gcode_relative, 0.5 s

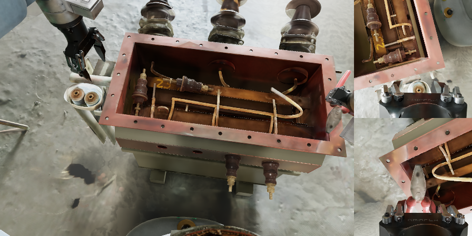R 419 -365 781, 39 -25 -89, 54 84 0, 51. L 488 252 799, -4 -6 -100, -93 37 1, 67. Camera 108 28 1380, 40 2 -92, 4 -100 0

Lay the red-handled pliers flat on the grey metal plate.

T1 G91 G1 X110.2 Y71.2 Z30.7 A-0.3 B0.1 C11.4 S10.2
T2 G91 G1 X-9.8 Y-71.9 Z23.1 A-2.9 B0.8 C-7.5 S72.3
